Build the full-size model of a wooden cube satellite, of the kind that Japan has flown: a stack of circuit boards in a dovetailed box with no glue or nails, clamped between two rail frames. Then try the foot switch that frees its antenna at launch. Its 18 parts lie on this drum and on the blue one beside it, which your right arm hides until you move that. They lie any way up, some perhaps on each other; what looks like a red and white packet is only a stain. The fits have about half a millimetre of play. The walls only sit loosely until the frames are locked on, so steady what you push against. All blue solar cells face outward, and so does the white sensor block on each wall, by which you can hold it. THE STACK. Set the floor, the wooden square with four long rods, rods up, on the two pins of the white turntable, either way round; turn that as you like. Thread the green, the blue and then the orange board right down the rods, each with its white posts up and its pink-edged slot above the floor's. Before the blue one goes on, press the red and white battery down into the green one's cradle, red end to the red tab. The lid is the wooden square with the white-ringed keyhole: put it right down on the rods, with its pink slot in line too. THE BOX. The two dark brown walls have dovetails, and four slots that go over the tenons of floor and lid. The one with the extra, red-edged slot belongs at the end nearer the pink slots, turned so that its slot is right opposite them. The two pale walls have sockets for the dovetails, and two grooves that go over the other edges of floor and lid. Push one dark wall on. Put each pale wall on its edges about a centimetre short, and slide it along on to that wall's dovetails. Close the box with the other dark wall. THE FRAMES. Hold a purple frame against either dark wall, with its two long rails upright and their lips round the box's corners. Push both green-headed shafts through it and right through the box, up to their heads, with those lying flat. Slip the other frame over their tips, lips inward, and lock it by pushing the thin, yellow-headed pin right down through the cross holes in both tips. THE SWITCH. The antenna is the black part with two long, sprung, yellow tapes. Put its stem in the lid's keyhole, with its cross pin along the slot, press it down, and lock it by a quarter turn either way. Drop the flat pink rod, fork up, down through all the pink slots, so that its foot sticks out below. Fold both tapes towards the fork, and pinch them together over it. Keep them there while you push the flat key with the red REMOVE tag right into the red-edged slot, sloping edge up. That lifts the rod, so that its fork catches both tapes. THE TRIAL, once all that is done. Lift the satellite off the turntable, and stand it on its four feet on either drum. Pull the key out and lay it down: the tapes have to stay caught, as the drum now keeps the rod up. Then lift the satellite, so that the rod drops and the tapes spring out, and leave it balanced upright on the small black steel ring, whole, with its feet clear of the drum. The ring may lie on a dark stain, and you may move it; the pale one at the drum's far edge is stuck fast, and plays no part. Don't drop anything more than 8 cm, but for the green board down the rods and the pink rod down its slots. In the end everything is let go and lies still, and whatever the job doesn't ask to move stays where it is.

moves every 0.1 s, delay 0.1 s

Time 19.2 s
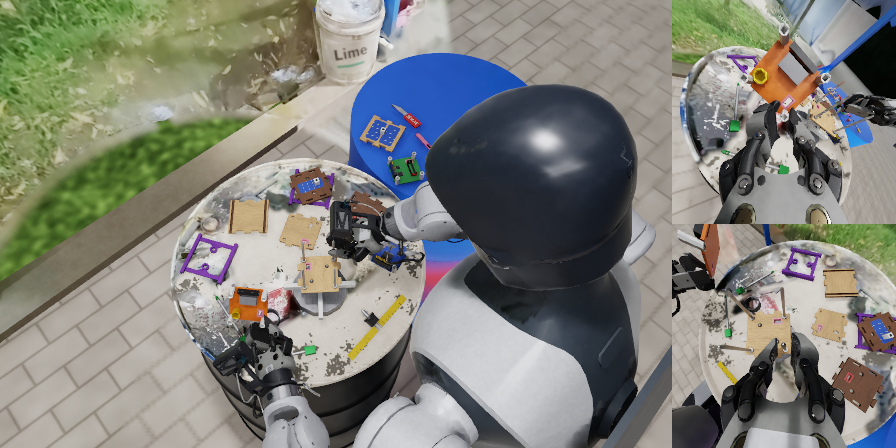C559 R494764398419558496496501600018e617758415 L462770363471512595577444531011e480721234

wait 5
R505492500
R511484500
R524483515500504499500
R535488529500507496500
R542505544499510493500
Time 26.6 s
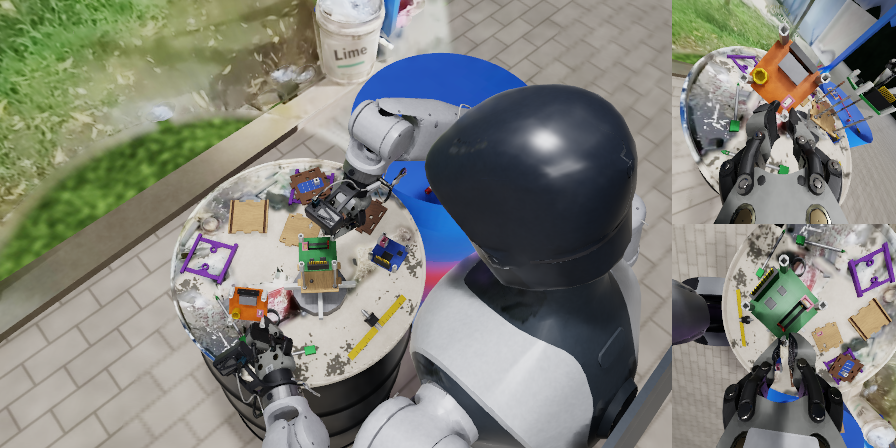C559 R496751398467587462424499565010e590720441 L462770363471512595577444531011e480721234

R501506500e506484506
R501506504
R501508502
R502510501e504491503
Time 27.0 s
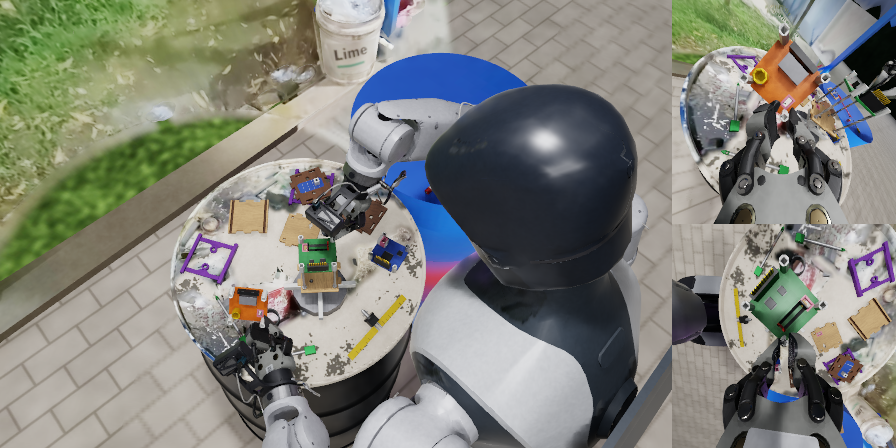C559 R496753398467587463424499565010e591717442 L462770363471512595577444531011e480721234

R501509500e505488504
R501505502
R500502501
hold
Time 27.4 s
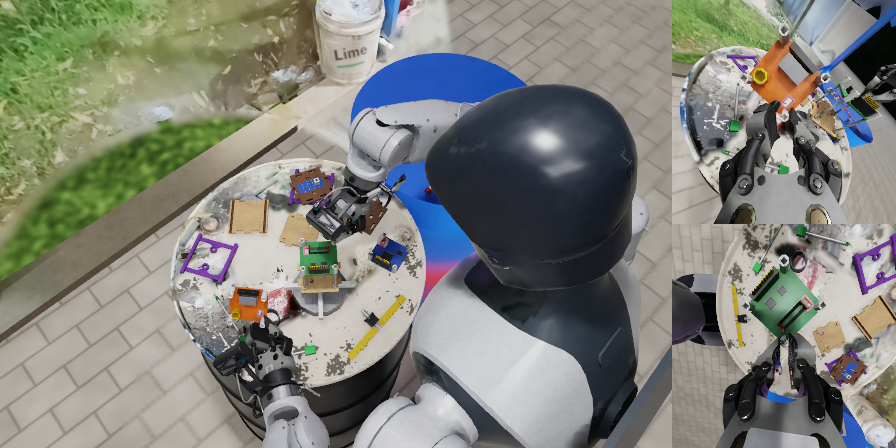C559 R497755398467587463424500565010e592714443 L462770363471512595577444531011e480721234

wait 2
R500504500
R500506500
R501507500
R501507500e503494502
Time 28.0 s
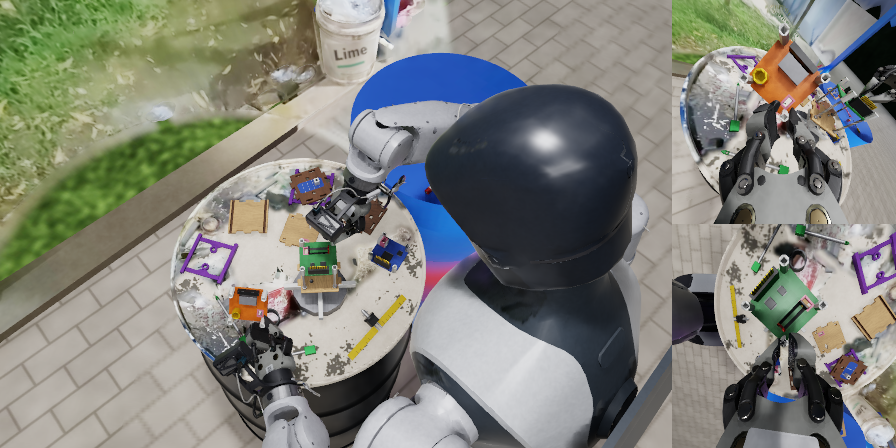C559 R496757398467587463424499565010e592714443 L462770363471512595577444531011e480721234

R501508500e503493502
R501506501
R500506501
R500507500
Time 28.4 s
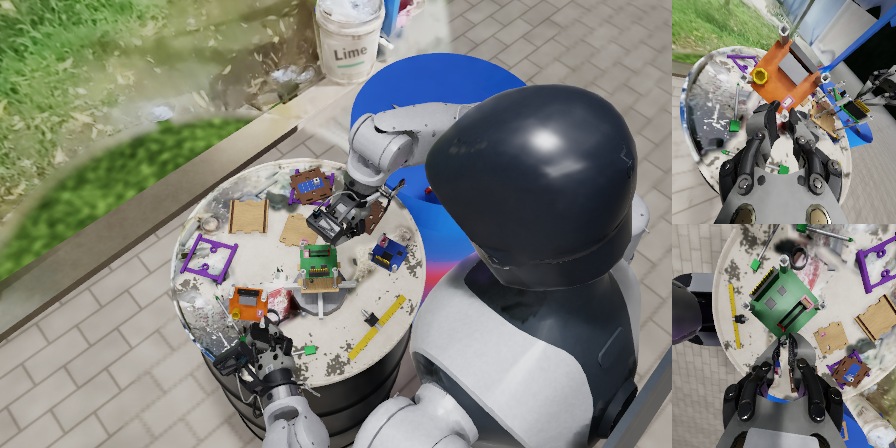C559 R496759398467587463424499565010e592713443 L462770363471512595577444531011e480721234

R501507500
R501508500
R501509500
R501508500e502498501
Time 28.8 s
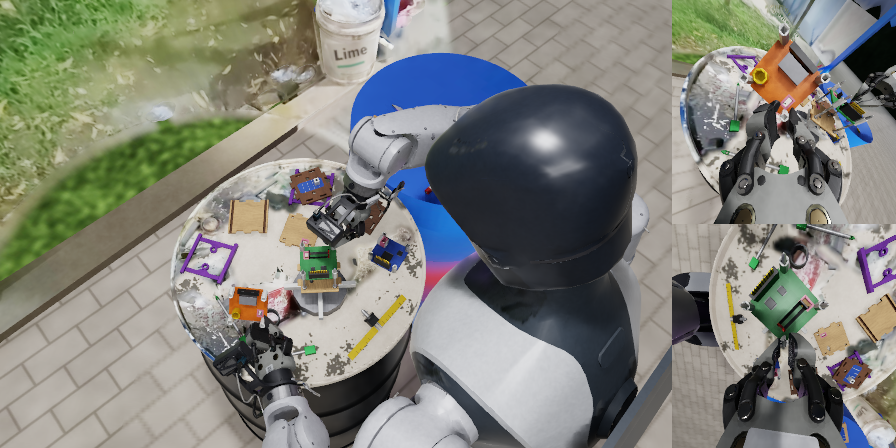C559 R496762398467587463424499565010e593714443 L462770363471512595577444531011e480721234

R501507500e502497501
R500507500
R500506500
R501507500
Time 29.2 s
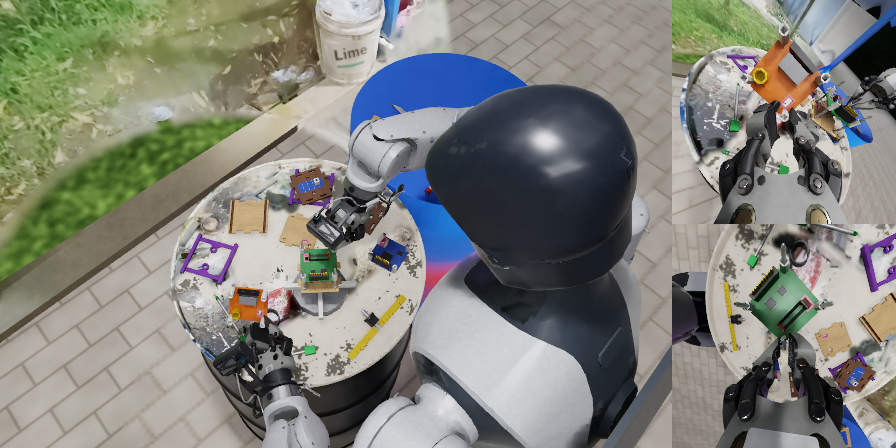C559 R496764398467587463424499565010e593714443 L462770363471512595577444531011e480721234

R501508500
R501508500
R501508500
R501508500
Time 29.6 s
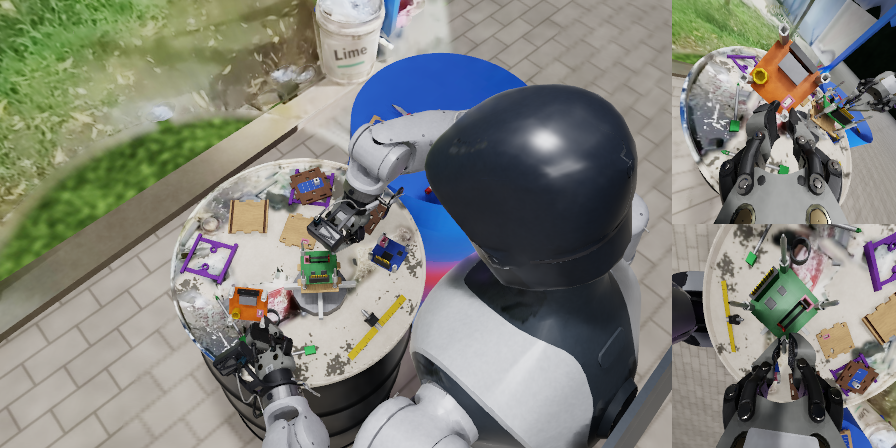C559 R496766398467587463424499565010e593714443 L462770363471512595577444531011e480721234

R501507500
R501508500
R500509500
R501508499
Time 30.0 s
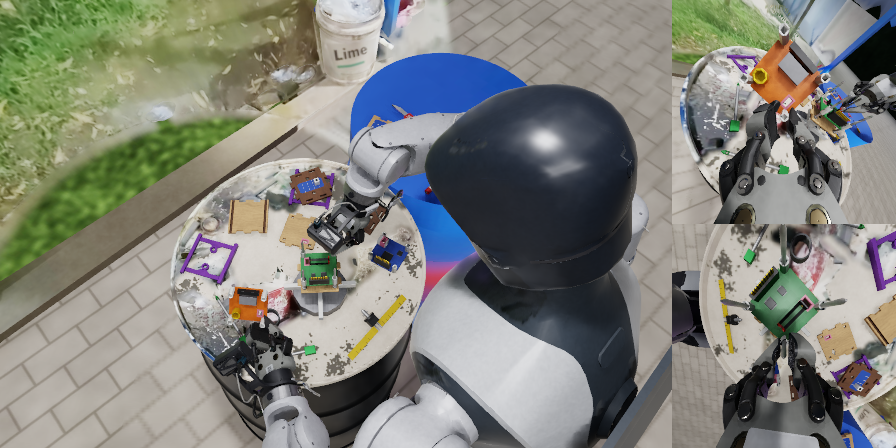C559 R496769398467587463424499565010e593716443 L462770363471512595577444531011e480721234

R501507499
R500508499
R501507499
R501504499
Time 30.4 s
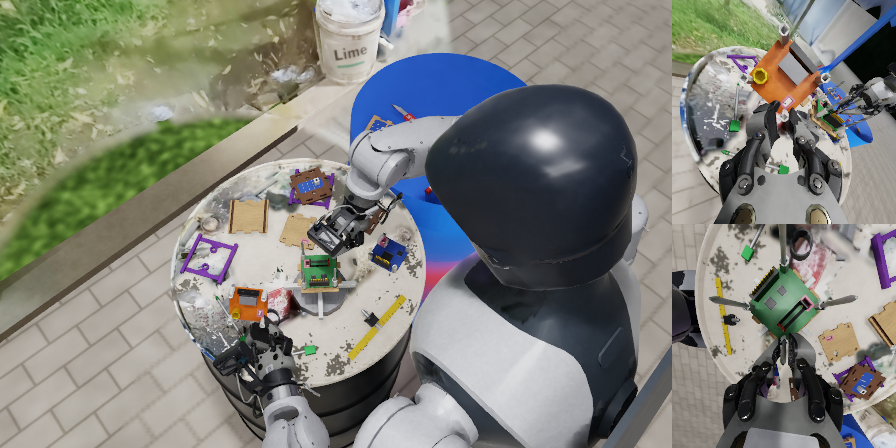C559 R497771398467587463424499565010e593716442 L462770363471512595577444531011e480721234

R500502499
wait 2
R501502499
R500501499500500500514
R500500500500500500510
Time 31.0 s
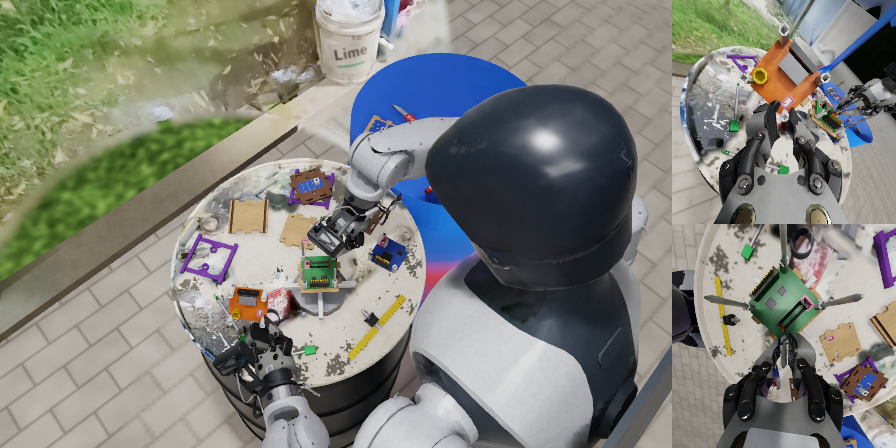C559 R497772398467587463424499565011e593717442 L462770363471512595577444531011e480721234

R500500500500500500507
hold
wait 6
R501491501
R503481502
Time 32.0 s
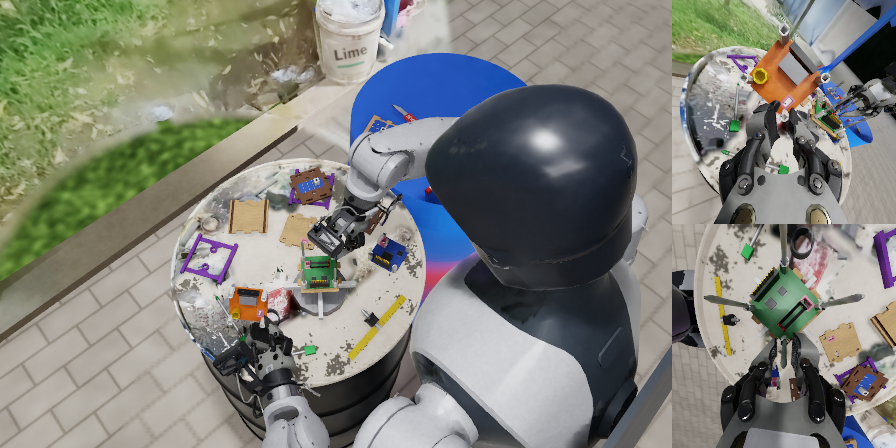C559 R497772398467587463424500565020e593716443 L462770363471512595577444531011e480721234

R503465507
R504455510
R510460517502501500500
R517470524504501499500
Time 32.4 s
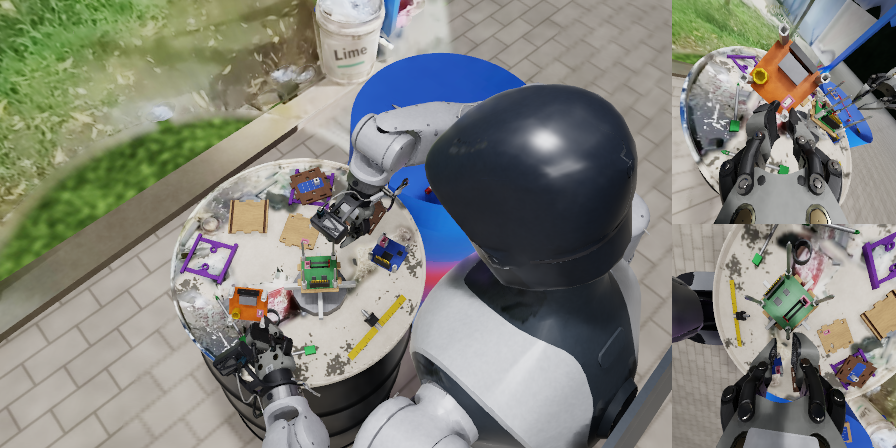C559 R500757400469587462424501565020e597711444 L462770363471512595577444531011e480721234

R532495536506502496500
R542515545508502493500
R548526549509503491507
R549527548509503491507
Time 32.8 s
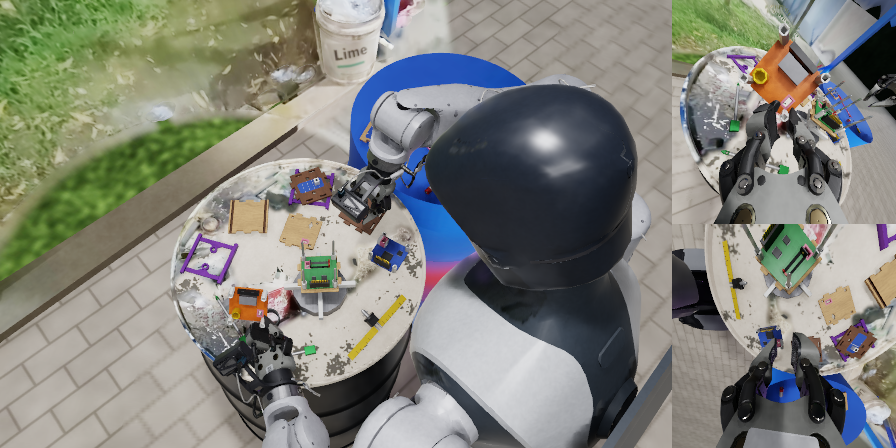C559 R515760416476593473425500566022e608707445 L462770363471512595577444531011e480721234

R550528548508503491500e537492497
R550528547508503491500e534491496
R549525549509503491507
R549524548509502492507
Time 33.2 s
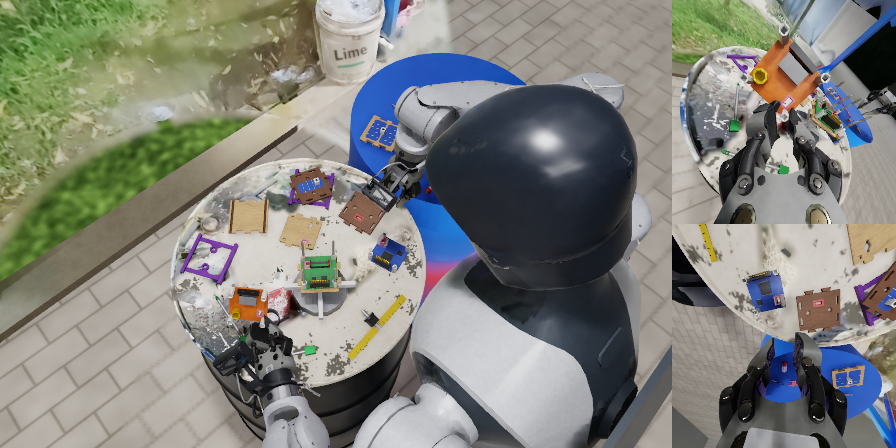C559 R535771435488598485427501568029e621706444 L462770363471512595577444531011e480721234

R549526547508503492500
R551528546508503491500
R541522536506503492500
R531516526504503494500
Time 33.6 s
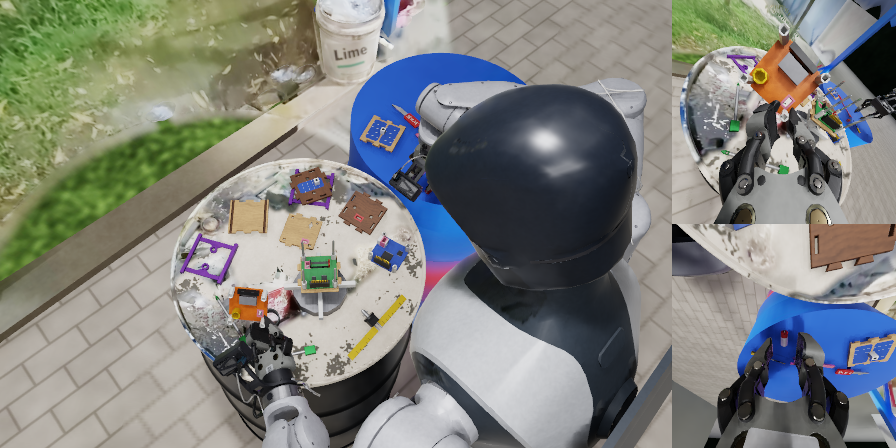C559 R551780452497600496428501569032e629706442 L462770363471512595577444531011e480721234

R516508514502501497500e506495498
R506503504e502494500
R500498503
R500498502
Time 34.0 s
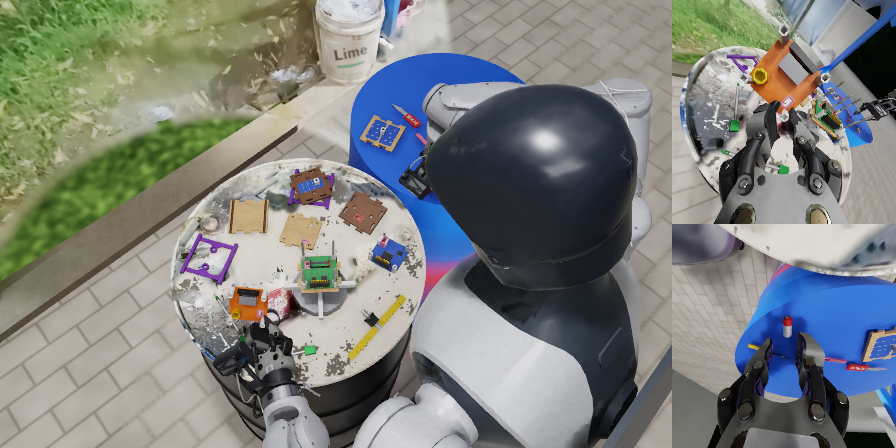C559 R557784457501600498429502570032e631706441 L462770363471512595577444531011e480721234

hold
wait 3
R500511502
R500522504
R502527500
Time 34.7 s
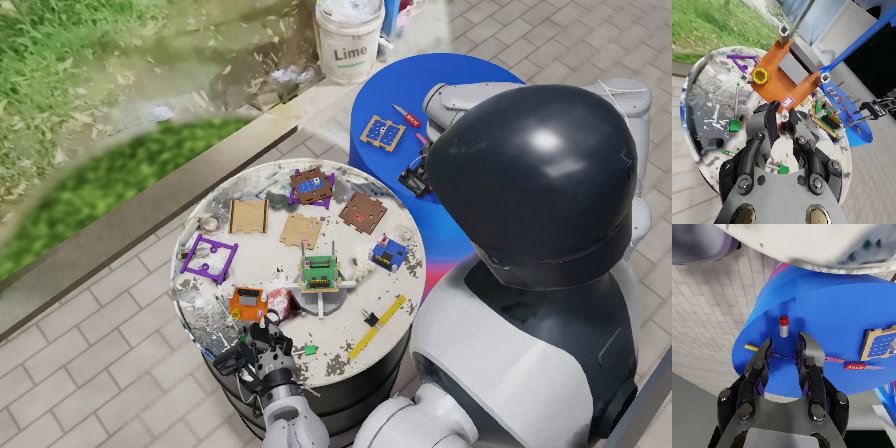C559 R556787458500600499429501570032e631706441 L462770363471512595577444531011e480721234

R502525498
R501515498500500499467
R501506498500500500467
R500501499500500500481
